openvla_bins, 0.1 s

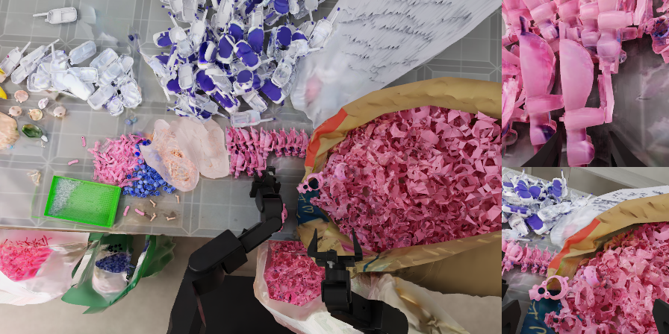R 236 185 1155, 5 -91 41, 96 -6 -27, 99. L 34 28 1495, -19 -62 76, 97 2 26, 34. Camera 1509, 0 -13 -99

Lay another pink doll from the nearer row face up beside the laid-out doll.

128 128 128 128 128 128 252 129 129 129 127 129 128 86
